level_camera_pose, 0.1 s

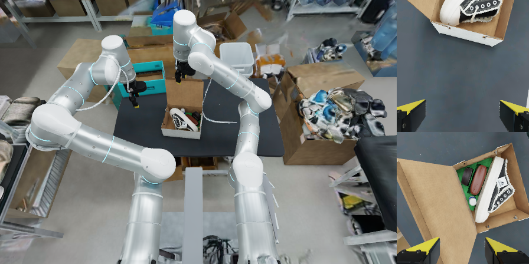R -127 912 950, -12 99 9, -46 3 -89, 50. L -409 996 857, 0 100 0, 12 0 -99, 85. Camera 1266, -2 85 53, 100 2 0
R468728488488599509454503411050 L398749464500600500512500401085

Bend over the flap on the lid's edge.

R469728491489599508458503409050
